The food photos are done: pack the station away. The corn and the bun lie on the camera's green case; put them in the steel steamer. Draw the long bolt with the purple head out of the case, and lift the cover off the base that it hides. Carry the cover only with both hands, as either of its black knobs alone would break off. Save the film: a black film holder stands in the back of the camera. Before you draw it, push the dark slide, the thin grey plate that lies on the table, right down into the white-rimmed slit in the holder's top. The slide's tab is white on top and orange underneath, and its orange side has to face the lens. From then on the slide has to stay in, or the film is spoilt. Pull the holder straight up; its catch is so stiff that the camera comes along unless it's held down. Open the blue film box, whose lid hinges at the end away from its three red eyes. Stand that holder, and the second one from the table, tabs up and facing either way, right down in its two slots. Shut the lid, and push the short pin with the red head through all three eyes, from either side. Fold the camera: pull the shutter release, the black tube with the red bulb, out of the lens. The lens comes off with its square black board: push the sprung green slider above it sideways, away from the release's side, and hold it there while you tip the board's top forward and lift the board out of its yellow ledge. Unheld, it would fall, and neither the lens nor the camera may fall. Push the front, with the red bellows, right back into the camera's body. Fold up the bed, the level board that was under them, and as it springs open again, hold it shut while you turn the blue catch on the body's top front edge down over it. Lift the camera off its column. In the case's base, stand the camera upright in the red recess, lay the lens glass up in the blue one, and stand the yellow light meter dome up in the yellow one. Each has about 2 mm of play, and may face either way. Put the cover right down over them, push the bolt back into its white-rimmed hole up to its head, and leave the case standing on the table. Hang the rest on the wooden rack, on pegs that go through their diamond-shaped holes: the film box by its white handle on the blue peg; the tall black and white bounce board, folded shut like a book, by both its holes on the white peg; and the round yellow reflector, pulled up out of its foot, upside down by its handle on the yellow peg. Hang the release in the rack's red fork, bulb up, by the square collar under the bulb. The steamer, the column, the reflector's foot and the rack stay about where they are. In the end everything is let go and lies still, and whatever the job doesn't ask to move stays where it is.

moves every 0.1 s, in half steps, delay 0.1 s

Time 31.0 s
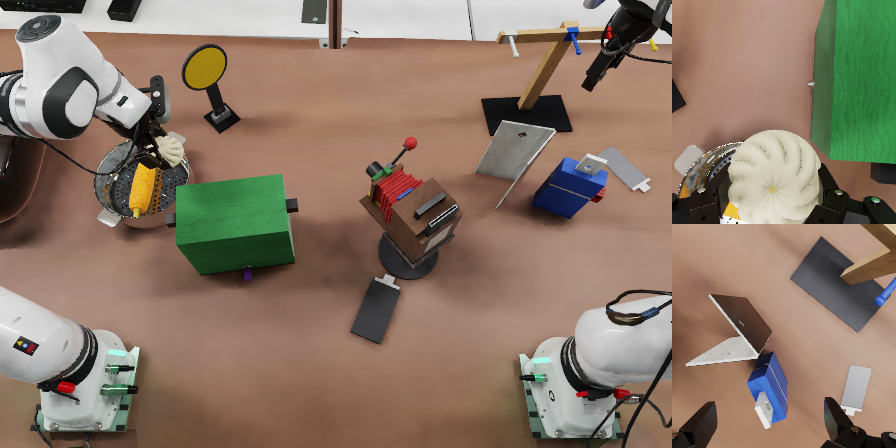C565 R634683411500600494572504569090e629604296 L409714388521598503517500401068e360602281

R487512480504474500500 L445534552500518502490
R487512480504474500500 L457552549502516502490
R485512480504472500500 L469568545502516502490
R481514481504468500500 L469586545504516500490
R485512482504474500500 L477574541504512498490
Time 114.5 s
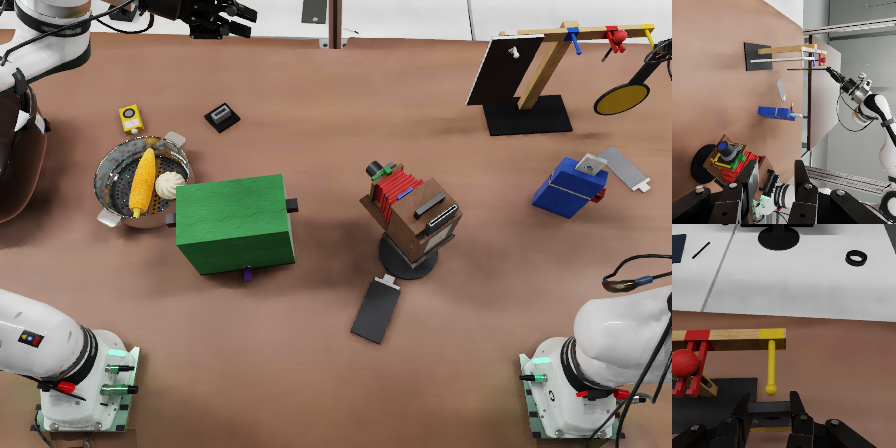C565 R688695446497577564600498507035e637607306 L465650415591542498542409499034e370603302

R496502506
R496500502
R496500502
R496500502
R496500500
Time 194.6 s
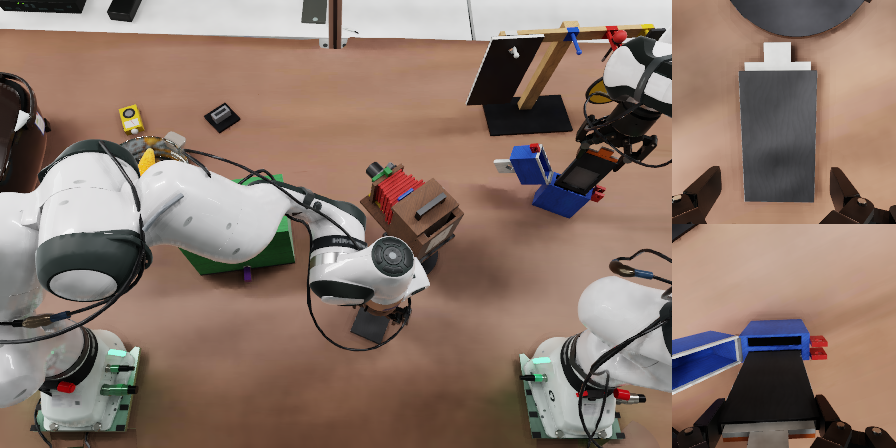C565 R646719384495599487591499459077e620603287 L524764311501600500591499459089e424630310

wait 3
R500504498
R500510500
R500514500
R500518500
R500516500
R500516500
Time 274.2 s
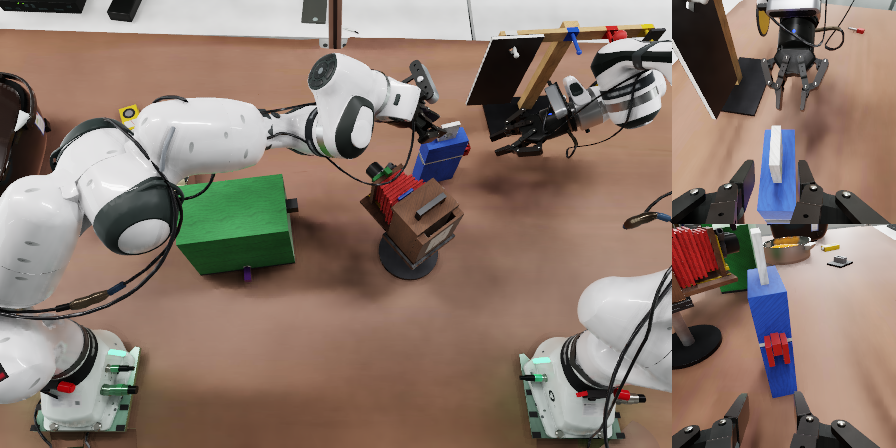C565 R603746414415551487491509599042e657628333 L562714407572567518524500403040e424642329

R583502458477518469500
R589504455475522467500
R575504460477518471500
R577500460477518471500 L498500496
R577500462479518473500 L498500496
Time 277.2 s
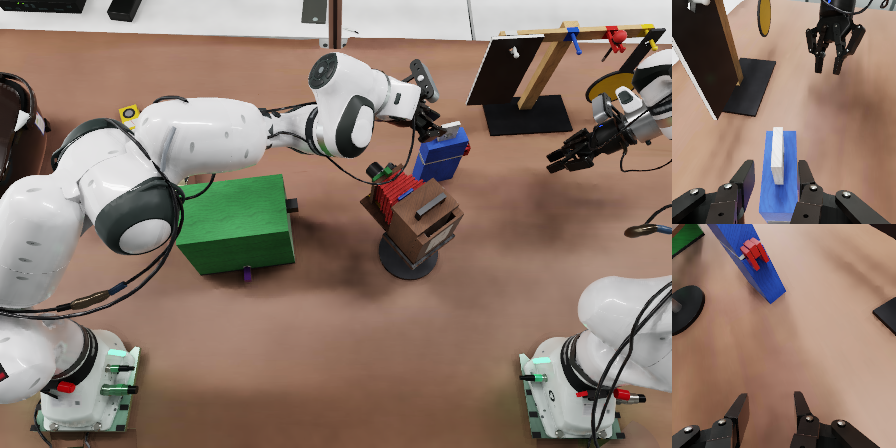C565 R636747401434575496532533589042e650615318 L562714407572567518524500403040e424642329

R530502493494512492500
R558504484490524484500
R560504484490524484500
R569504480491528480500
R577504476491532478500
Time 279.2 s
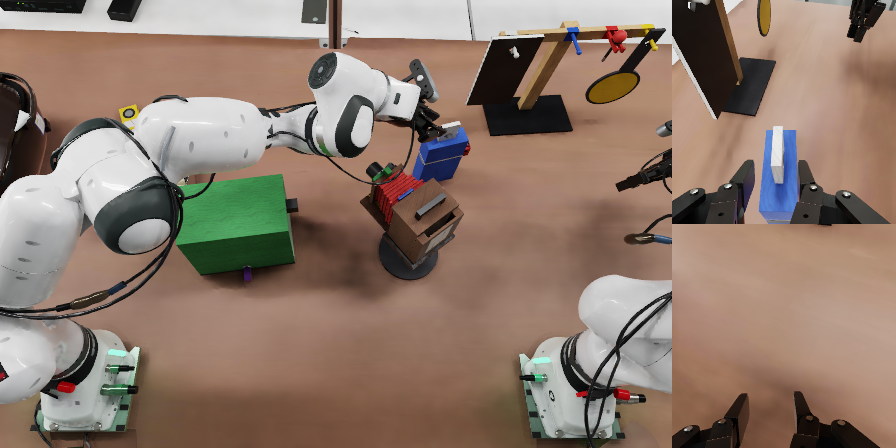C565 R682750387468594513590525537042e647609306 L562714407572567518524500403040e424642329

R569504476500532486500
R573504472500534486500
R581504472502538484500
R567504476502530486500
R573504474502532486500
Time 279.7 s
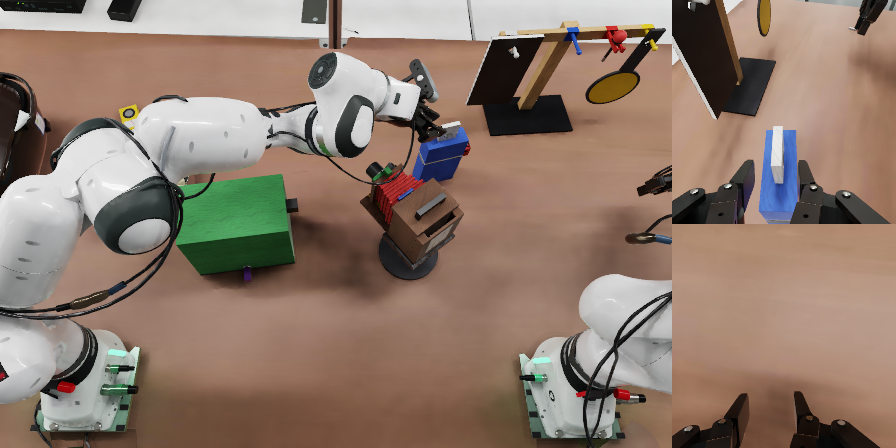C565 R696751383480596519597517515042e647608304 L562714407572567518524500403040e424642329

R579504472504538486500
R569502476504532486500
R573504472504534488500
R579504472506538488500
R567504478506532490500
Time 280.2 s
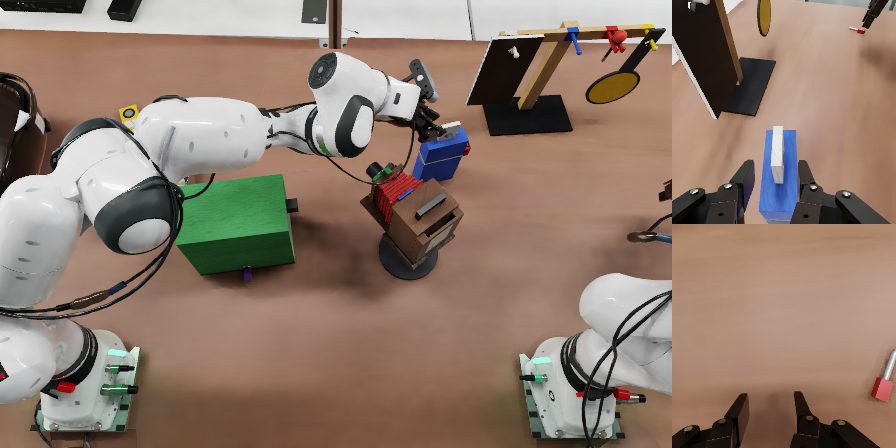C565 R709751379492597523599510495042e649608303 L562714407572567518524500403040e424642329

R573508476506536488500
R581510476508540488500
R568512482508534490500
R572520482510534492500
R572526484510534492500
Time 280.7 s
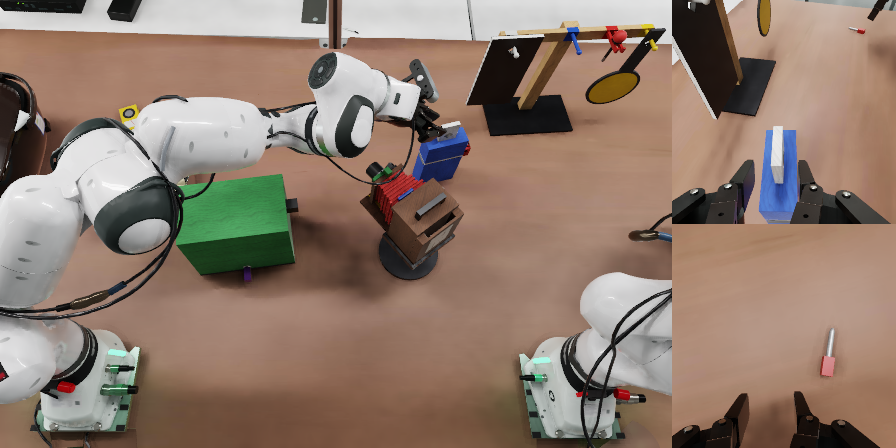C565 R722750374504596527597503474042e650609303 L562714407572567518524500403040e424642329

R574530486508534492500
R558530490506526494500
R546536501504520496500
R538538509504516498500
R536540515504512498500
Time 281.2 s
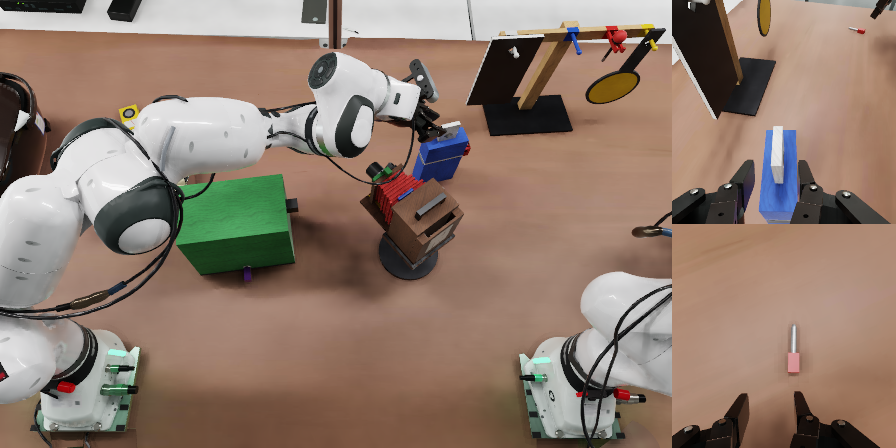C565 R730753370512595529592500460042e653610305 L562714407572567518524500403040e424642329

R536538517504510498500
R534536517504508498500
R532534517504508498500
R532534515504506498500
R532532515504506496500
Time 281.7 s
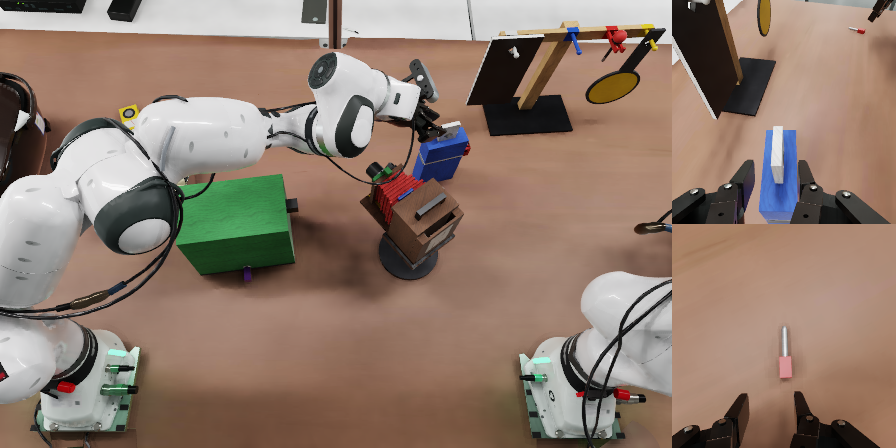C565 R733756371514595529589501455042e656612308 L562714407572567518524500403040e424642329

R530530513504504496500
R526526511
R522522511
R520518509
R520514509
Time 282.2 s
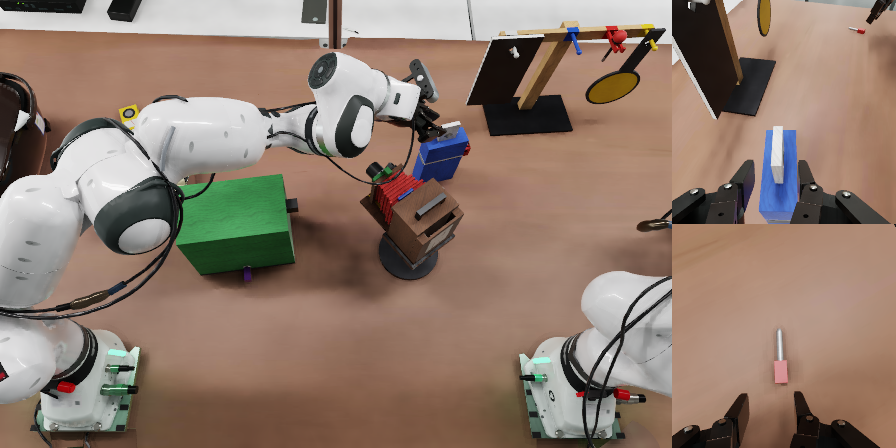C565 R734759371515595529589500453042e659614309 L562714407572567518524500403040e424642329

R520514509
R520514509
R516514508
R512514506
R506508504
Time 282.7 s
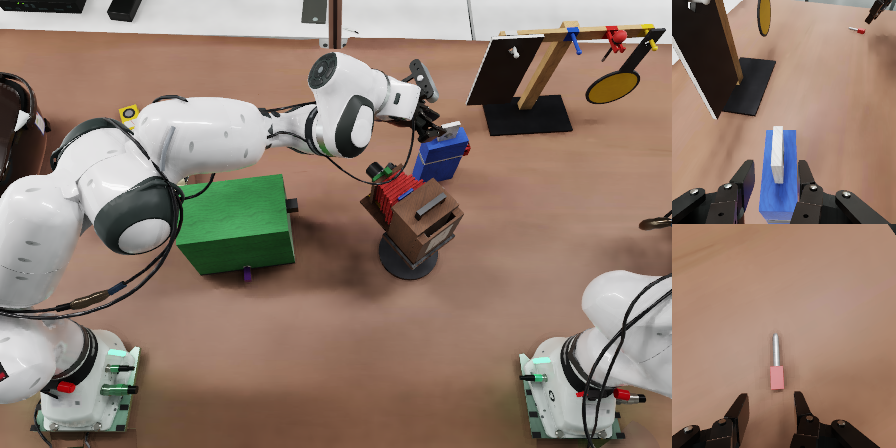C565 R736760372516594530588500453042e660615310 L562714407572567518524500403040e424642329

R502502502
hold
R498494500
R498494498
R496494498
R496494498
R496494498
R496494498
R496494498
R496494498
R496496498
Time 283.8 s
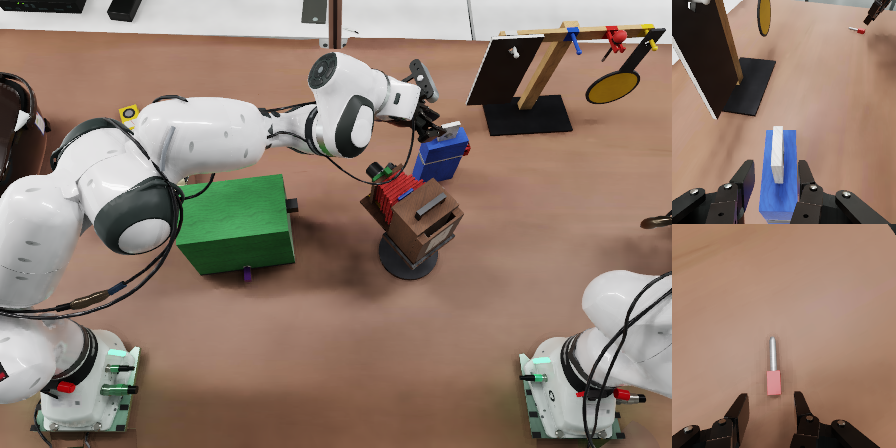C565 R737761373516594530588500453042e662616311 L562714407572567518524500403040e424642329

R496498496
R494500496
R494502496
R494502496
R494500496
R496500496
hold
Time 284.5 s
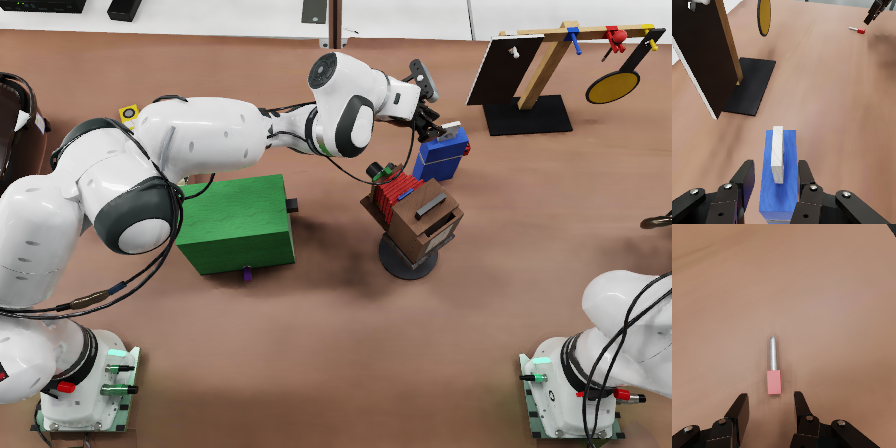C565 R737761373516594530588500453042e661616311 L562714407572567518524500403040e424642329

hold
hold
hold
R502516504 L510510504
R506530508500498502500 L522520505
R508544512 L534530509
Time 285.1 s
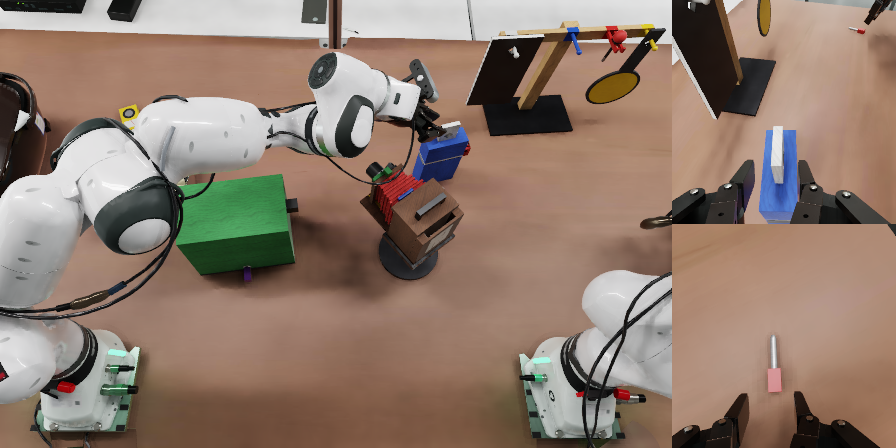C565 R737761373516594530588500453042e661616311 L562714407572567518524500403040e424643329

R512558516 L544538513
R521564519 L550542513
R531566523 L554544512
R533558525 L546536511
R533550523 L540528511
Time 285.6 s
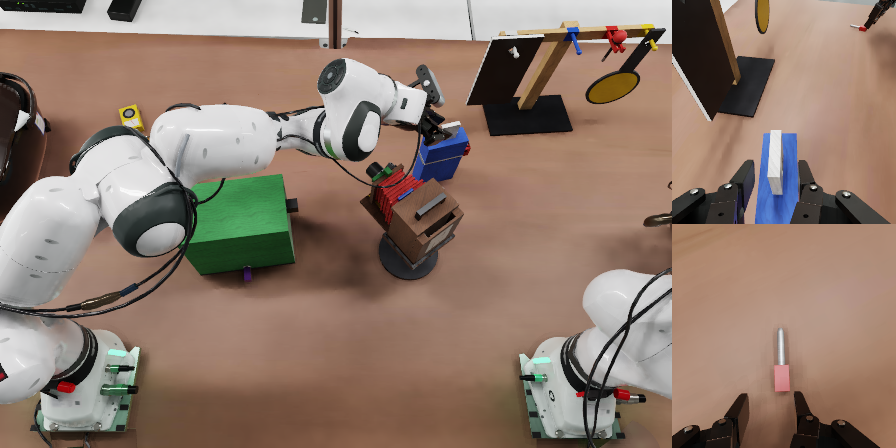C565 R735767373514594530589501455042e665618313 L566719408572567518524500403040e427649330

R531536521 L528518507
R528526517 L522510505
R526518515 L516506502
R524516513 L512506500
R522516513 L510508500
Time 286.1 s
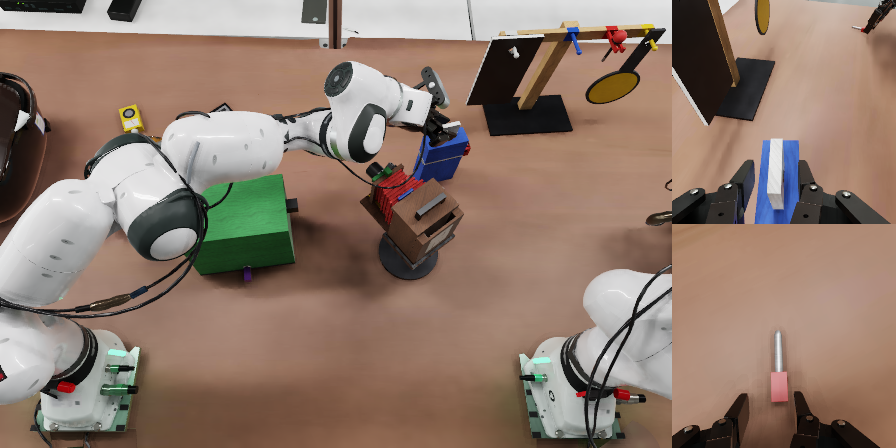C565 R736770374514594530589501454042e668621315 L569721409573566518524500403040e429655331

R522516513 L510510500
R520516511500500498460 L510508500498500502460
R514516508500500498460 L508506500500500500460
R508510504500500498460 L506504502500500500462
R502504502500500500475 L502502502500500500477
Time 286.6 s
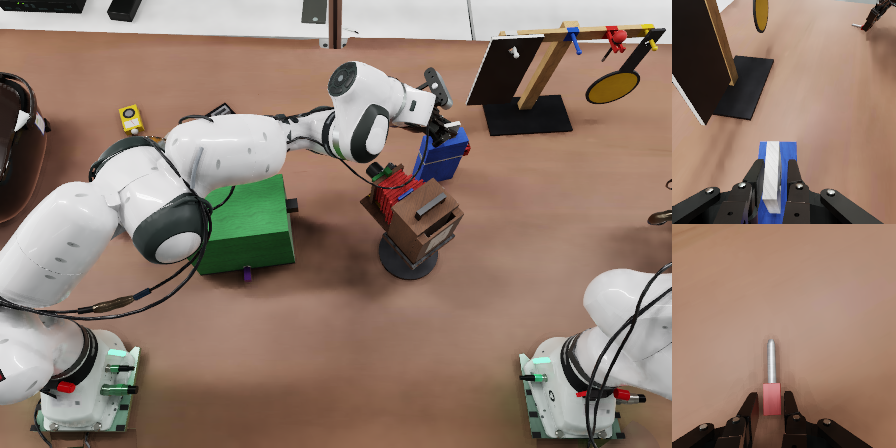C565 R739772376516594530589500454020e670623316 L571722409572567518524500403017e430656331

R498500500500500500485 L498500502500500500489
R496500498500500502485 L498500500500500500489
R496500498500500502485 L498500500500500500489
R496500498
R496500498
R496500498
R496500498
R496500498
R496500498
R496500498
R496500498
R496500498 L494514498
R496500498 L492526496498500504490
R496500498 L490536494
R496500498 L490536494
R496500498 L488544494498500506490
R496500498 L486550492498500506490
R496500498 L486556492496500506490
R496500498 L484562490496502508490
R496500498 L482566491496502508490
R496500498 L482572489496502510490
R496500498 L482572489496502510490
R496500498 L482572489496502510490
R496500498 L482572489496502510490
R496500498 L482572489496502510490
R496500498 L482572489496502510490
R496500498 L482572489496502510490
R496498498 L482572489496502510490
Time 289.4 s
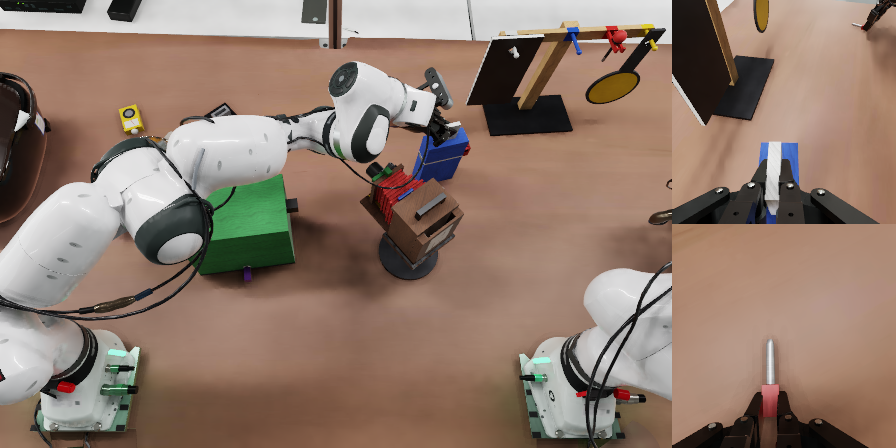C565 R739773376515594530589501454015e670623316 L571722409572567518524500403011e431657331

R496498498 L482572489496502510490
R496498498 L482572489496502510490
R498498498 L482572489496502510490
L482572489496502510490
R496468498 L482572489496502510490
R494438496 L482572489496502510490
R468428499500496500490 L482572489496502510490
R444424504500492502490 L482572489496502510490
R430434502500492504490 L482572489496502510490
R418450498500490504490 L482572489496502510490
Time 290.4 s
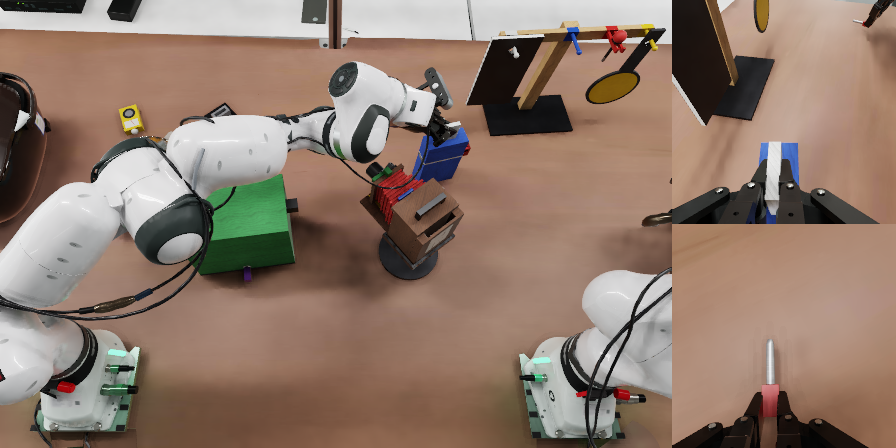C565 R734766377510594532590504457015e665619314 L571722409572567518524500403011e431657331

R416462496500490504490 L482572489496502510490
R412470496502490506490 L482572489496502510490
R438474500502494502490 L482572489496502510490
R438472502504492502490 L482572489496502510490
R434472504504490504490 L482572489496502510490
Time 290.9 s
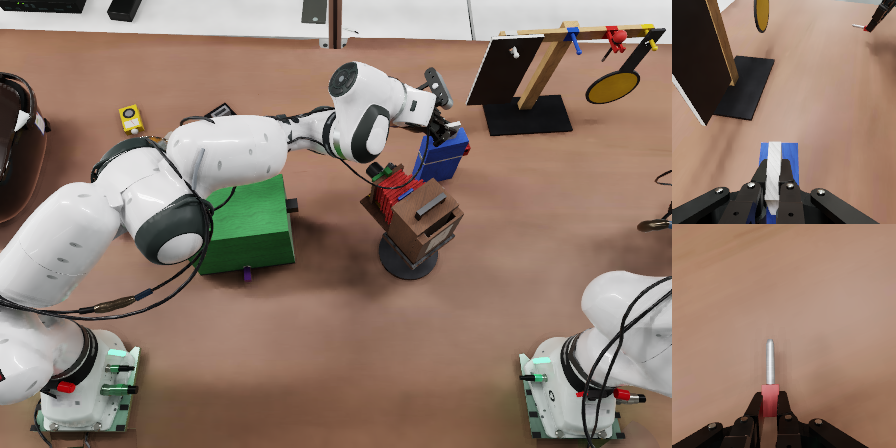C565 R717763377502595532592510463015e657613310 L571722409572567518524500403011e431657331

R422470506504488506490 L482572489496502510490
R446472506504492502490 L482572489496502510490
R442470504504492502490 L482572489496502510490
R434470504504492502490 L482572489496502510490
R420470506504490504490 L482572489496502510490
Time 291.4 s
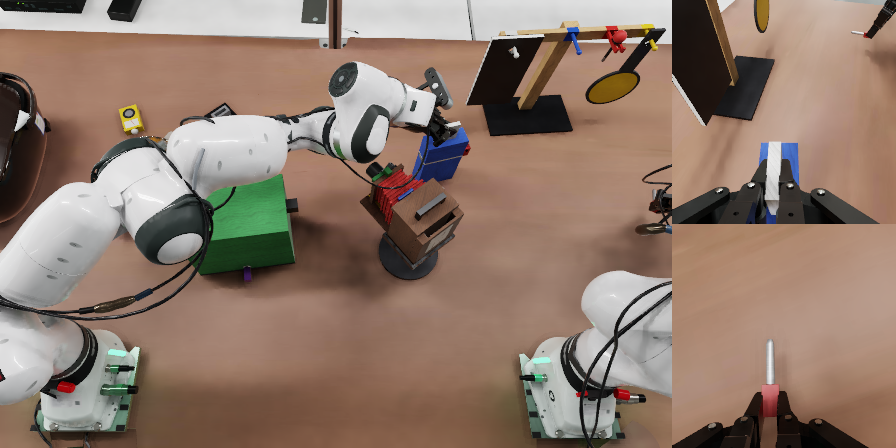C565 R703761377494594534594517469015e651610307 L571722409572567518524500403011e431657331

R442472506504492500490 L482572489494502510490
R440472506504492500490 L482572489494502510490
R436472506506490502490 L482572489494502510490
R422472506506490504490 L482572489494502510490
R446474506504492502490 L482572489494502510490
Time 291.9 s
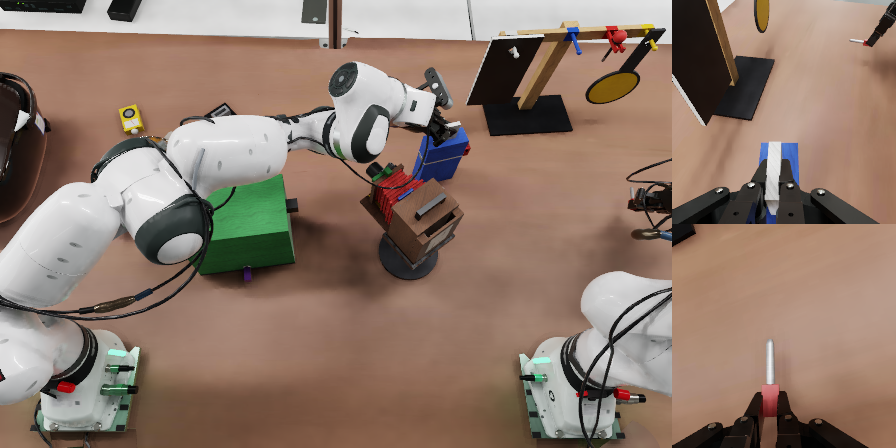C565 R688759378486593535594523475015e646608304 L571722409572567518524500403011e431657331

R442472506504492500490 L482572489494502510490
R436472506504492502490 L482572489494502510490
R422470508506490504490 L482572489494502510490
R444474506504492500490 L482572489494502510490
R442474506504492500490 L482572489494502510490
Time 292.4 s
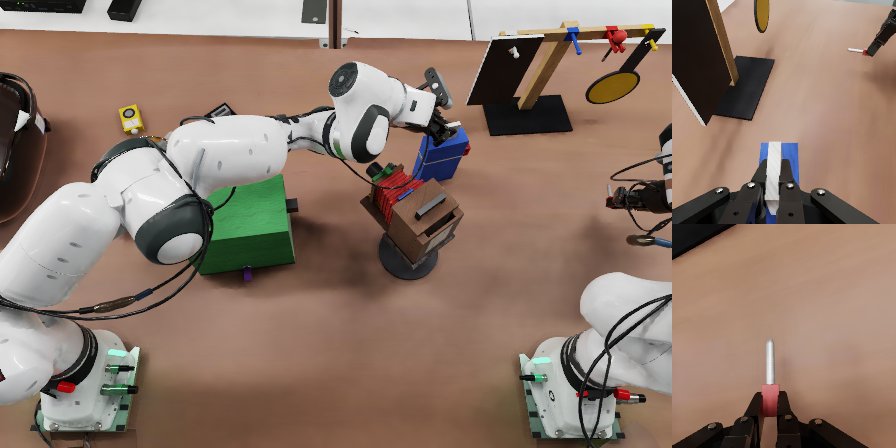C565 R674758379478591535594529482015e640606301 L571722409572567518524500403011e431657331

R436474506506492502490 L482572489494502510490
R424472506506490504490 L482572489494502510490
R446476506504492500490 L482572489494502510490
R444474506504492500490 L482572489494502510490
R438474508506492502490 L482572489494502510490
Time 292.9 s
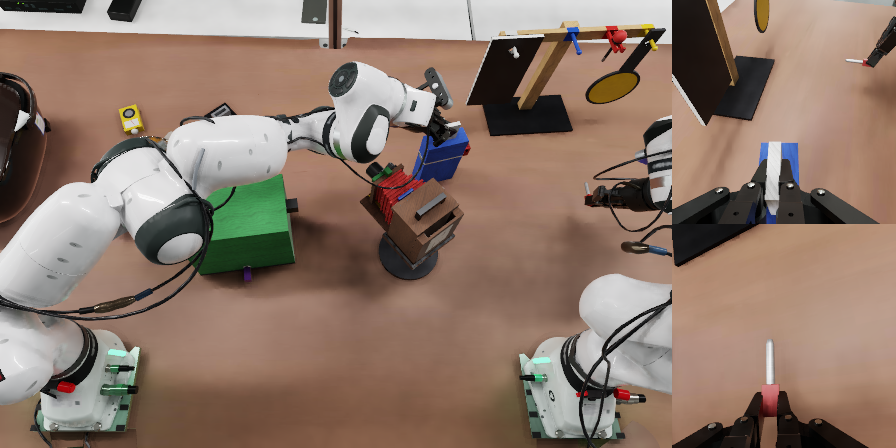C565 R660756379471589535593535489015e635605298 L571722409572567518524500403011e431657331

R424474508506490504490 L482572489494502510490
R446478506504494500490 L482572489494502510490
R444476506504492500490 L482572489494502510490
R436476506504492502490 L482572489494502510490
R424474508506492504490 L482572489494502510490
